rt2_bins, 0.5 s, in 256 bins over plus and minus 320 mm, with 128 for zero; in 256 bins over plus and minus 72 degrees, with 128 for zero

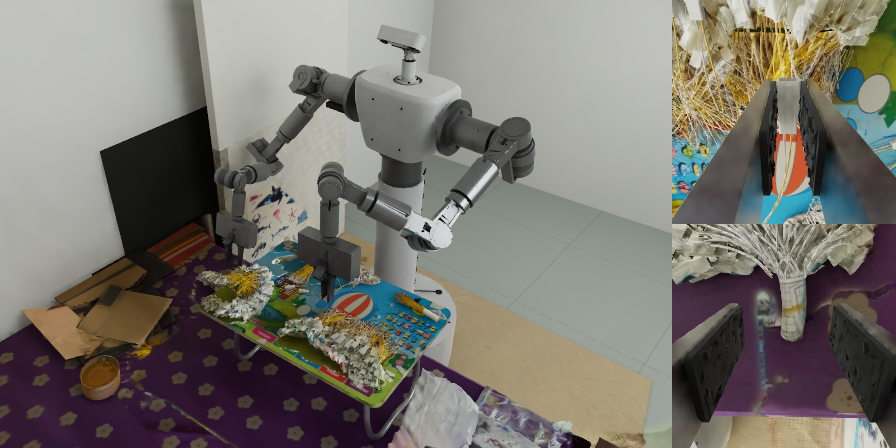R 434 -416 88, 23 2 -97, 9 -100 0, 45. L 613 223 412, 6 2 -100, 12 -99 -1, 10. Camera 1498 1049 1466, -61 -55 -56, -67 74 0

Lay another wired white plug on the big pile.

0 128 128 128 128 128 128 137 148 142 115 127 124 125 255
